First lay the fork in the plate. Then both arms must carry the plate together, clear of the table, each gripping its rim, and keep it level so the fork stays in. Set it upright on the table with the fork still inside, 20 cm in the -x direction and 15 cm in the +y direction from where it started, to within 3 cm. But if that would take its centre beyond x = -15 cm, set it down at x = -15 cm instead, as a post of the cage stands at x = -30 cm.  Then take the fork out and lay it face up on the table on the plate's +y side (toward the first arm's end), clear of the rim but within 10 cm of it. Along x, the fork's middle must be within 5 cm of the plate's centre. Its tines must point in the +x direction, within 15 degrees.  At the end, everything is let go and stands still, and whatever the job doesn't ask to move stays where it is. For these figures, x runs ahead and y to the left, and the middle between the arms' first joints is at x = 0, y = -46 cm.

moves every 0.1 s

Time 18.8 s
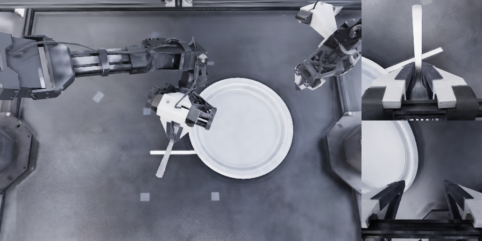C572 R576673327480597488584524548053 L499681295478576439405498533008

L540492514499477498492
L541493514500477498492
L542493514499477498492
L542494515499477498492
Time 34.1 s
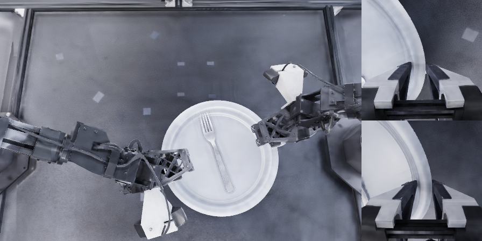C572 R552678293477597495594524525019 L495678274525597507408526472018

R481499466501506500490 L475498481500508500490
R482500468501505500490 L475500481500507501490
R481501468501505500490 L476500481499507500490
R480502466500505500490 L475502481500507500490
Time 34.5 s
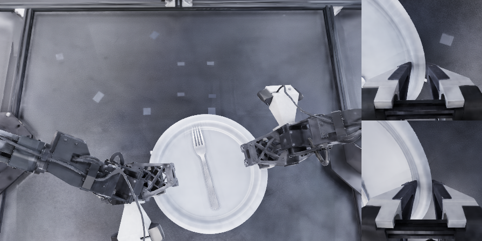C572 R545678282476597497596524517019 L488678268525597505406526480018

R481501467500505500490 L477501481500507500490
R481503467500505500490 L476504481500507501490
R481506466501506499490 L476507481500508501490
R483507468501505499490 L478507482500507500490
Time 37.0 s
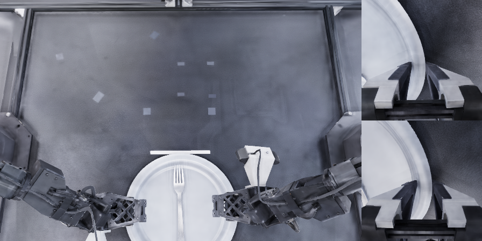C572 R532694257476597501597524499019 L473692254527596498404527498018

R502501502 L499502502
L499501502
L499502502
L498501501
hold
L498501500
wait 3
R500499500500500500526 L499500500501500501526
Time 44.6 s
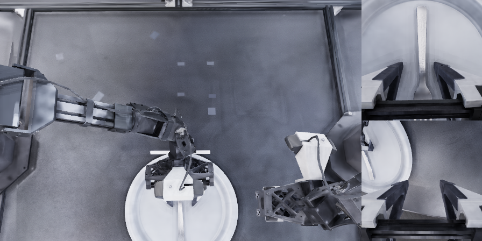C572 R549667258476597502597524500043 L503694258505576435400503496043

L499502500500500500489
L500501500500500500489
L499501500500500501461
L499502500500500501467
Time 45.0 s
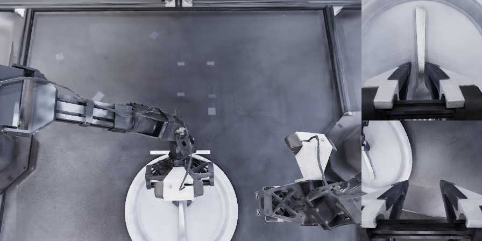C572 R549667258476597502597524500043 L504693258505576435400503496013

L498501500500500501481
L498502500500500501492
L498502500500500501492
L498501500500500501492
L498501500
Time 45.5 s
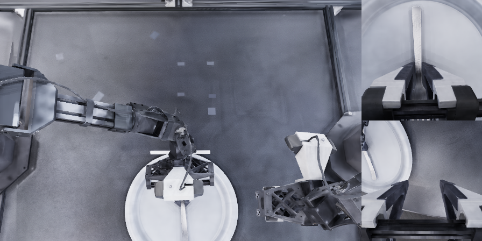C572 R549667258476597502597524500043 L504693258505576435400503496008

L499502500
L498502500
hold
L499490500
L499480500
L485467499
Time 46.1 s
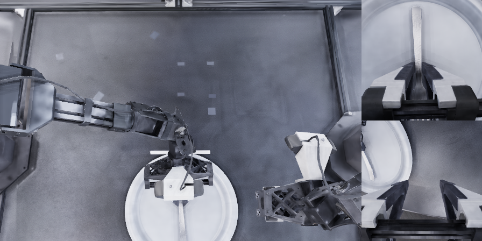C572 R549667258476597502597524500043 L502691258503576435400500496008

L473458498500501498492
L463467497
L460479497500501499492
L459489496
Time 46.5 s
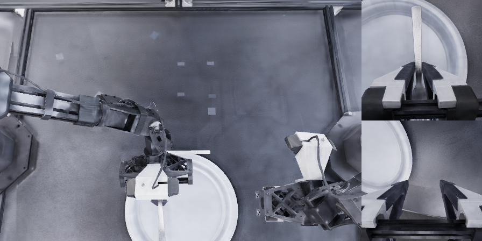C572 R549667258476597502597524500043 L489682258503576435400501496008

L459493495500502500492
L459496495
L459499495
L458502494
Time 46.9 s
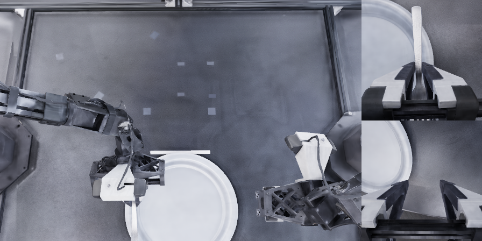C572 R549667258476597502597524500043 L475681258502576435400500497008

L458507495500501500492
L460509494
L473507495
L481511496
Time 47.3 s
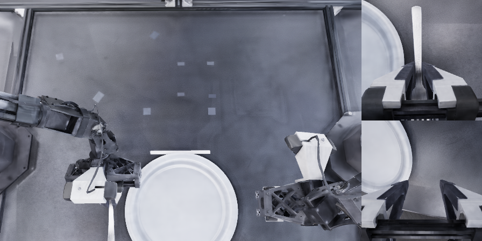C572 R549667258476597502597524500043 L463683257501576436400500498008

L485516497499501501492
L485518496
L487518496
L490516497
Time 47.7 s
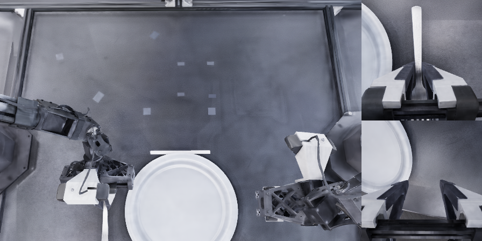C572 R549667258476597502597524500043 L459687256501576435400501499008

L492512497
L494511498
L495512497
L497513498
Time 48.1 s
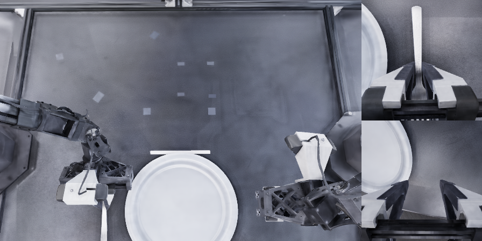C572 R549667258476597502597524500043 L458690256501576435400501499008

L496514497
L497513498
L496511498
L496508498
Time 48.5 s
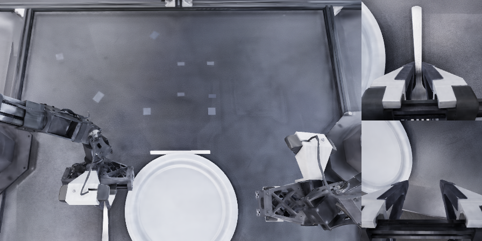C572 R549667258476597502597524500043 L459692256501576435400501498008

L496506498
L496505497
L496505497
L498503498
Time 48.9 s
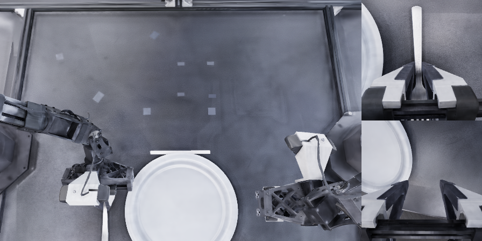C572 R549667258476597502597524500043 L458693256501576435400500498008

L498502498
hold
hold
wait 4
L500499500500501500522
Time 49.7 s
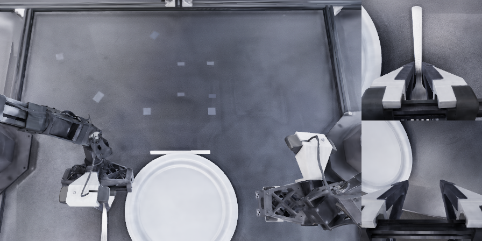C572 R549667258476597502597524500043 L458694256500576435400499499010

L500499501501501500522
L500492501501501500529
L501485500500500500515
L502470503500500499508
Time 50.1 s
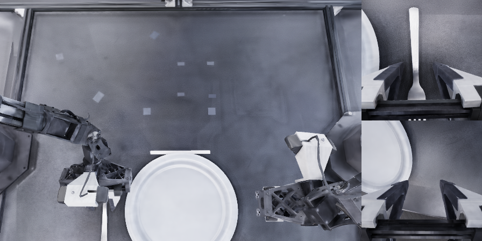C572 R549667258476597502597524500043 L456691256498576435400497499041

L503459506
L505452514
L506450523
L507457525
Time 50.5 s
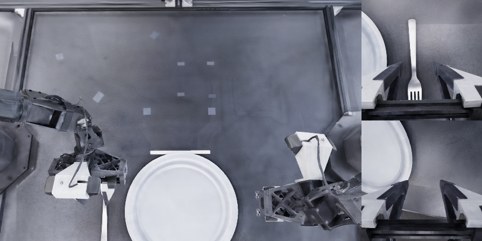C572 R549667258476597502597524500043 L456677259498576435400497501041

L507465523
L505479515
L505488509
L506493505
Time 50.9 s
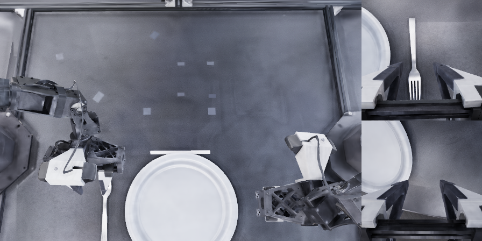C572 R549667258476597502597524500043 L456671263497576435400497501041

L506495504
L507495503
L505496503
L503497502
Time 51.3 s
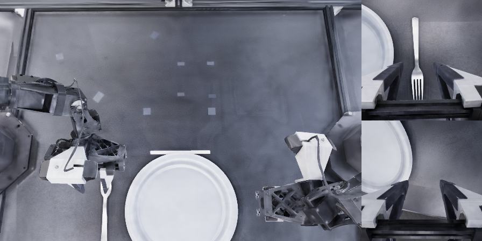C572 R549667258476597502597524500043 L457670264499576435400499500041

hold
hold
hold
hold
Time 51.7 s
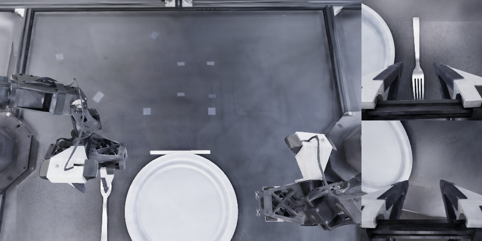C572 R549667258476597502597524500043 L457670264499576435400499500041

hold
hold
hold
hold
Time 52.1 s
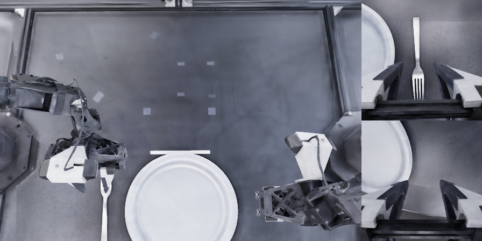C572 R549667258476597502597524500043 L457670264499576435400499500041

hold
hold
hold
hold
